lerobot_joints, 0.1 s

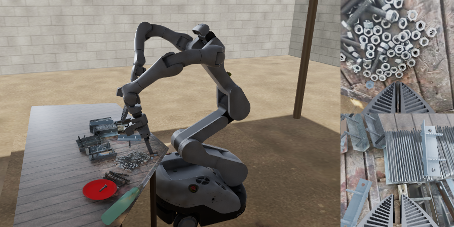R joints 70 -39 -148 -125 156 4 -44, 492 -160 98, 34 -1 -94, -4 -100 0, 12. L joints -48 24 140 -69 -166 61 37, 405 205 17, -29 5 -96, -15 -99 0, 6. Base. Camera 840 1793 854, -31 -89 -34, -94 33 0
{"right_j1.pos": 70.5, "right_j2.pos": -38.8, "right_j3.pos": -148.3, "right_j4.pos": -124.7, "right_j5.pos": 156.1, "right_j6.pos": 4.0, "right_j7.pos": -44.4, "right_grip.pos": 10, "left_j1.pos": -47.7, "left_j2.pos": 24.4, "left_j3.pos": 139.7, "left_j4.pos": -68.7, "left_j5.pos": -166.2, "left_j6.pos": 61.1, "left_j7.pos": 37.0, "left_grip.pos": 5, "forward.pos": 0.0, "left.pos": 0.0, "turn_left.pos": 0.0}

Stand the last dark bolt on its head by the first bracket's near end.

{"right_j1.pos": 70.5, "right_j2.pos": -38.8, "right_j3.pos": -148.3, "right_j4.pos": -124.7, "right_j5.pos": 156.1, "right_j6.pos": 4.0, "right_j7.pos": -44.4, "right_grip.pos": 11, "left_j1.pos": -50.2, "left_j2.pos": 28.1, "left_j3.pos": 139.5, "left_j4.pos": -76.5, "left_j5.pos": -162.4, "left_j6.pos": 56.9, "left_j7.pos": 36.2, "left_grip.pos": 0, "forward.pos": 0.1, "left.pos": 0.0, "turn_left.pos": 0.0}
